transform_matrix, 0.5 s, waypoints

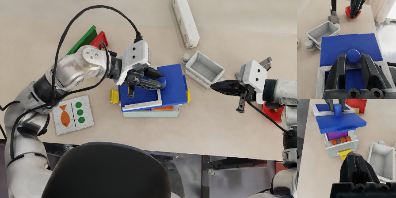R 307 -153 126, 11 87 -48, 99 -13 1, 0. L 294 -20 137, 8 -88 -46, -98 -16 13, 20. Camera 76 -27 682, 30 5 -95, 17 -99 0
right matrix: 0.055 0.992 0.113 0.307 0.479 -0.125 0.869 -0.153 0.876 0.007 -0.482 0.126; gripper: 0.000
left matrix: 0.193 -0.978 0.085 0.294 -0.442 -0.164 -0.882 -0.020 0.876 0.133 -0.464 0.137; gripper: 0.020

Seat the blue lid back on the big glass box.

right matrix: 0.055 0.992 0.114 0.307 0.479 -0.127 0.869 -0.153 0.876 0.007 -0.482 0.125
left matrix: 0.114 -0.993 0.028 0.296 -0.515 -0.083 -0.853 -0.018 0.850 0.083 -0.520 0.120; gripper: 0.000
